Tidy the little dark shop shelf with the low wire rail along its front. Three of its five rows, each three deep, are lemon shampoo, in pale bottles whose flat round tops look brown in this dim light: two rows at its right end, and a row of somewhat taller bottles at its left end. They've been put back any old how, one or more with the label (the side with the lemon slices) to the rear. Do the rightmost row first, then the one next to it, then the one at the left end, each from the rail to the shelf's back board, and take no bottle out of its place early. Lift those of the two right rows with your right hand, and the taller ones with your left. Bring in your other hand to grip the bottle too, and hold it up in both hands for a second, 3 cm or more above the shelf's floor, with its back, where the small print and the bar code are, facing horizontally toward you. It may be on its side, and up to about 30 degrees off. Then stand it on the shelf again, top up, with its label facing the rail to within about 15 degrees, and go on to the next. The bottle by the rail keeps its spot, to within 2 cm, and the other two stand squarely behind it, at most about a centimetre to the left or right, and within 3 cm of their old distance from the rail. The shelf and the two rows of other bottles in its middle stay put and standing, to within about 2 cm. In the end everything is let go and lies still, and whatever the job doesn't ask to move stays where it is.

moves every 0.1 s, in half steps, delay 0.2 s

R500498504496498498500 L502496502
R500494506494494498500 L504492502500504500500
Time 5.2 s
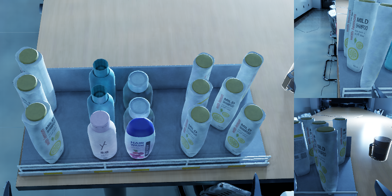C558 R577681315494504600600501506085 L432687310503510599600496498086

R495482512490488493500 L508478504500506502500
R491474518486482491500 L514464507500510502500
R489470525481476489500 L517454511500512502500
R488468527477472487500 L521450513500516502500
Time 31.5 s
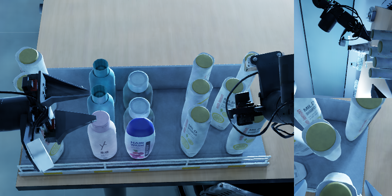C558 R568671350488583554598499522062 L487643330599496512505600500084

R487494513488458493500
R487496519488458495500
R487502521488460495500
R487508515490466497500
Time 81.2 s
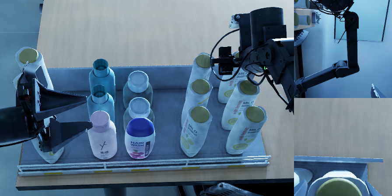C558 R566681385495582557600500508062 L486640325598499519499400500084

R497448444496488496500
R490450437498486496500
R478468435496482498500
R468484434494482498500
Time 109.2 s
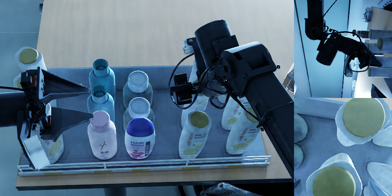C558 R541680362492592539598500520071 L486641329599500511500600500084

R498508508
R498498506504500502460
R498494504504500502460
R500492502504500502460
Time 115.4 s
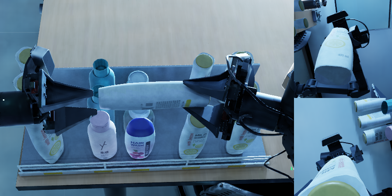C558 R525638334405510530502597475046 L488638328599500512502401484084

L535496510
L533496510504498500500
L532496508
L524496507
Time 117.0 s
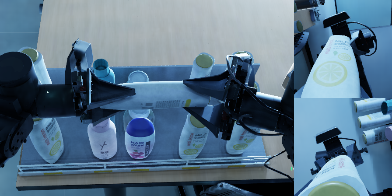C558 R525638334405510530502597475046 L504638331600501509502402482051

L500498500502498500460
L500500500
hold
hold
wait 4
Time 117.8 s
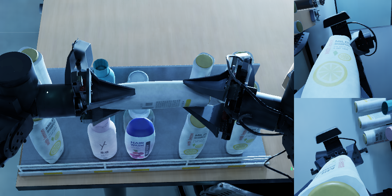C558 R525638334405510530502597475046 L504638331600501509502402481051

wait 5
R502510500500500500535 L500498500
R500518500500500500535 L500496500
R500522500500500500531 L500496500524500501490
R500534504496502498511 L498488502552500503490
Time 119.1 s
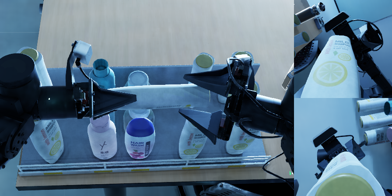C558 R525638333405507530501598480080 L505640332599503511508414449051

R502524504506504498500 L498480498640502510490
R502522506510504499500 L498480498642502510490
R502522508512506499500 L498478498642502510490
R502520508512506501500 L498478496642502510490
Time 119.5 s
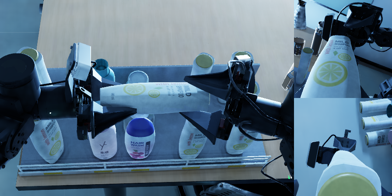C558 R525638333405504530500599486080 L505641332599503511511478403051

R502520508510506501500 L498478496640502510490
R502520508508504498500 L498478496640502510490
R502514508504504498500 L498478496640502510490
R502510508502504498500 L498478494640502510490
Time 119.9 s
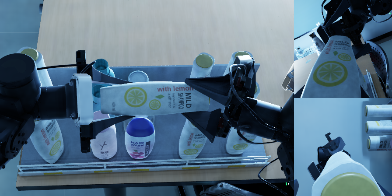C558 R525638333405500532498600496080 L505641332599503511508558419051

R502508508 L498478494618502509490
R502506508498506498500 L496478494596502505490
R501508510498506498500 L496480496556502501490
R501514510496504498500 L496480496526502499490
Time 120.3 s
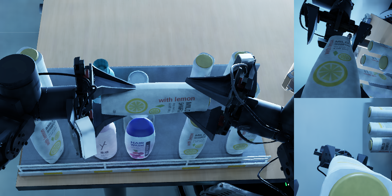C558 R525637333405498532498600500080 L505641332599502511501597475051

R502518508494502498500 L498482496510502499490
R502518508494502498500 L498484496
R502518508494504498500 L498484496
R502518508494502498500 L496484496
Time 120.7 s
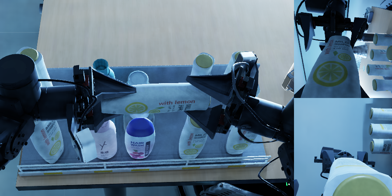C558 R525636333405497532498600501080 L505640332599501511499600499051

R502516508494502498500 L498484496
R500514506 L498486496
R500508502 L498492498
R502504502
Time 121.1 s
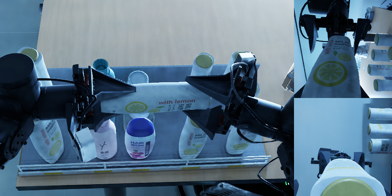C558 R525637334405499533498600499080 L505639332599501511499600499051

hold
hold
hold
hold
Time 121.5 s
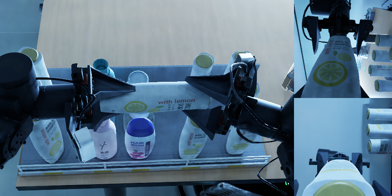C558 R525637334406499533499600499080 L505638332599501510499600499051

hold
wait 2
R500500500500500500460
R500500500500500500460
R500500500500500500460
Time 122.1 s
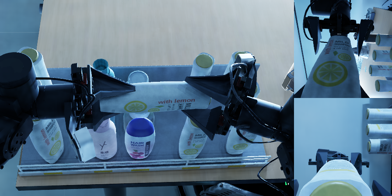C558 R525638334406499533499600499074 L505638332599500510500600500051

R500500500500500500460
R500500500502500500460
R500500500502500500460
R500500500502500500460
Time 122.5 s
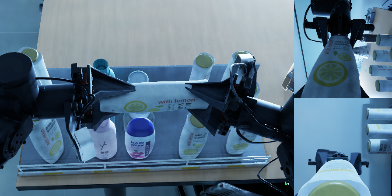C558 R525638334406499533499600498044 L505638332599500510500600500051

R500496500 L498506500498500500535
R500492500504500500490 L496510500498500500535
R500488498 L486518499498500500529
R500478496508500502490 L478534499494498502510
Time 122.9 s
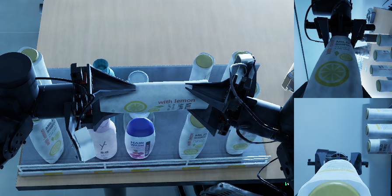C558 R525638334406500533499600498043 L504637332600499510500600501065

R500476496510500503490 L460534498492498504500
R500476496510500503490 L446526497492500504500
R502476500510502499490 L436520494492500504500
R506478502510502493490 L438524494490500503500
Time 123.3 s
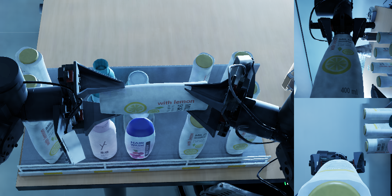C558 R525639334406501533500600497043 L499638331599498511501600504084

R510480509511500485490 L452524495490500503500
R513480515511500477490 L466524496490500503500
R517486519512500469490 L484524499490500501500
R519494521510498463490 L494524500490500501500
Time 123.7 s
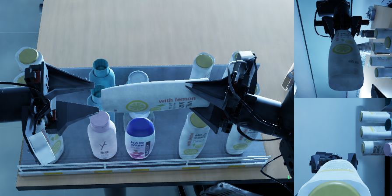C558 R526639336406507534507600499043 L488638330599498511501600504084

R521498521510498459490 L500522502490500501500
R521498521511498457490 L502520502490500501500
R521496517510496459490 L502520504490500501500
R519494517510496461490 L502520504490500501500
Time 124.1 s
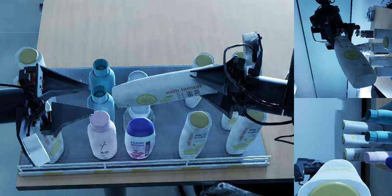C558 R530640342411529536531595501043 L486638329599498510501600504084

R519494517510496461490 L500518504490500501500
R517492519510496463490 L500512502492500502500
R515494519510496463490 L500506502
R511496517508496462490
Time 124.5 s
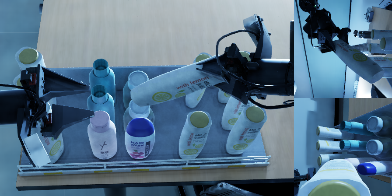C558 R535641347422549539555584503043 L486640330599499510501600501084

R511500519508496462490
R511502521508498464490
R509510521508498462490
R507514520508498462490
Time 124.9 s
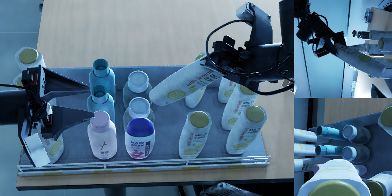C558 R539644353441570541578562506043 L486641330599500510500600499084

R503526520508500462490
R501534522508500462490
R495542526508500462490
R490550527506500464490
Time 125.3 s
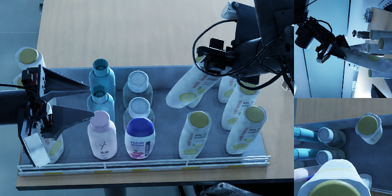C558 R541651357462582542592539508043 L486640330599500510500600499084

R487554525506502468490
R487554525508502472490
R487552523507502478490
R487550523507502482490
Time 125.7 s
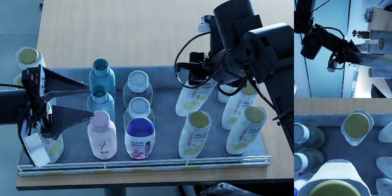C558 R540664360483589541599515508043 L486640330599500510500600499084

R491526520509502490490
R493520516508502492490
R493520516508502494490
R495514512508502496490
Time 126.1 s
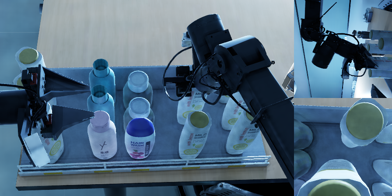C558 R538676362493591541600503509043 L486640330599500510500600499084

R495510510506502500490
R497508510508504500490
R499506510508504500490
R499502510508502500490
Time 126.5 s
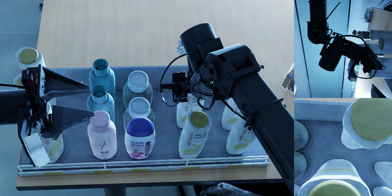C558 R538682363496591540600500509043 L486640330599500510500600499084

R499494510508502502490
R500496508508502502490
R500502506506502502490
R498502506
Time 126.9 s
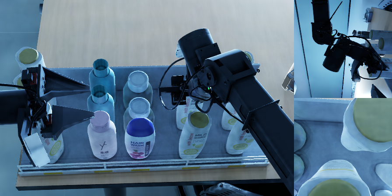C558 R538685363497591542600500509043 L486640330599500510500600499084

R498502500500502500520
R500502494496502500520
R500504494496502500518
R500500494
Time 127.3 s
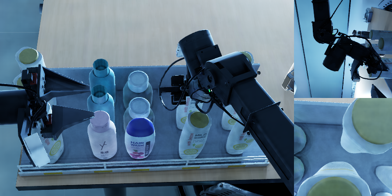C558 R538685364496590543600500509052 L486640330599500510500600499084

R500496496
R500496496
R500498496
hold
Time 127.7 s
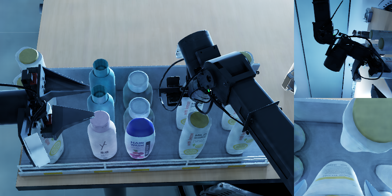C558 R538686364497591542600499509062 L486640330599500510500600499084

hold
hold
hold
hold
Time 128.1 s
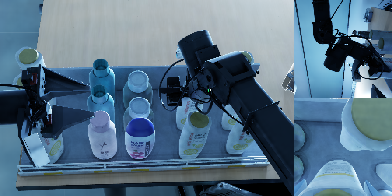C558 R538686363497591542600500508062 L486640330599500510500600499084

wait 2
R500492500
R500484500
R500468504
R500460504500502500500
R503448512504508500500
R505438518506514498500
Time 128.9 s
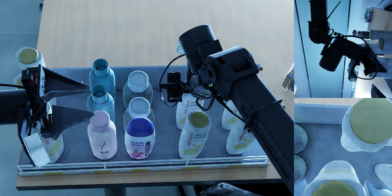C558 R537681364496590543600500508062 L486640330599500510500600499084

R511446517512524497500
R518460509514532495500
R523480519516536495500
R524486531518532497500
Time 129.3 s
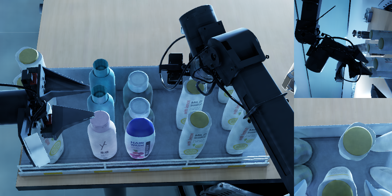C558 R538670367501587549600500498062 L486640330599500510500600499084

R520496531516526497500
R514500529512520499500
R514504527510516499500
R513508525508512498500
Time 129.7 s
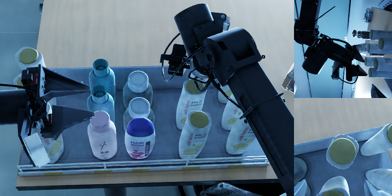C558 R541667371511582555598500481062 L486640330599500510500600499084

R511504523508510498500
R511504521508510498500
R511508519506510496500
R511508521506510496500
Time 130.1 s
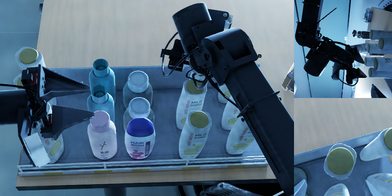C558 R542667374514580558597501475062 L486640330599500510500600499084

R509506517504508498500
R507502510504506498500
R508496508
R506498506
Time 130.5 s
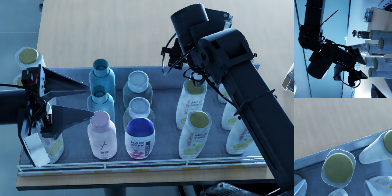C558 R542669376517579559596500471062 L486640330599500510500600499084

R506498506
R506498506
R504500504
hold
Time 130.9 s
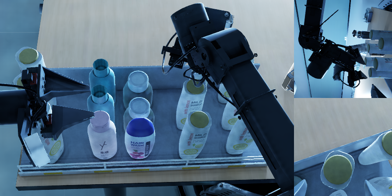C558 R543669376518578559596500471062 L486640330599500510500600499084

hold
hold
hold
R502506506
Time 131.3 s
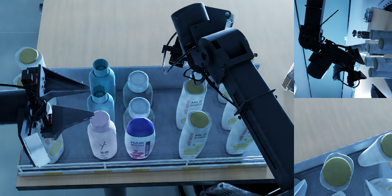C558 R543668377519578560595500470062 L486640330599500510500600499084

R505510514
R507528520500496500500
R507538524
R501544518500494502500
R495536512
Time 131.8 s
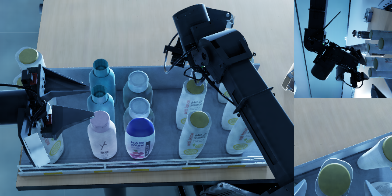C558 R545673379520578559595499469062 L486640330599500510500600499084

R494526504
R494508504
R494494502504498502460
R494492500504498502460
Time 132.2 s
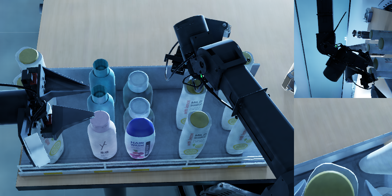C558 R546682381520579558595498470062 L486640330599500510500600499084

R496492498502498502460
R498492498502498502462
R498492498502498502462
R496492498502498502462
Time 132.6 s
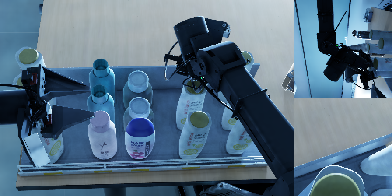C558 R545682382519578560596500470039 L486640330599500510500600499084

R496482500 L500500498496500500500
R498472502504498502490 L500500498490500499500
R500450504508500502490 L500500498478498499500
R502428508512500503490 L500498498470498496500
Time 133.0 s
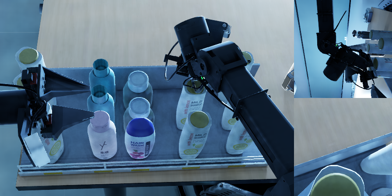C558 R545681381518579559596500471039 L486640330599500510500600498084

R508412504514500505490 L500498498462498496500
R512412497512498507490 L500496498458498496500
R517414489512496509490 L500498498456498495500
R519404489515496511490 L500498498458500496500
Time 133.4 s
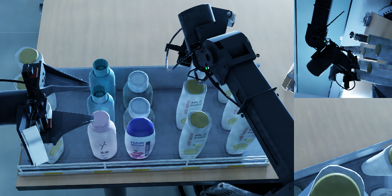C558 R545671381515577562596504472039 L486640330599500511502598480084

R512414495517498511490 L500498498468500496500
R508416494519496517490 L500498498468498496500
R506414492519492521490 L502496498466498496500
R502418494519492521490 L500496498470498496500
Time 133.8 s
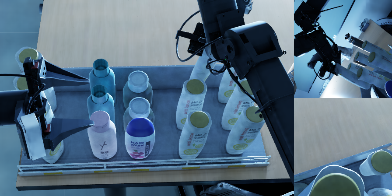C558 R547658379509574566596511475039 L486640329599500511505591458084

R498414494520492527490 L500496498466498496500
R492410492522490537490 L500496498462500496500
R481412483519486545490 L500496498456500495500
R477418479519486547490 L502496498454500495500
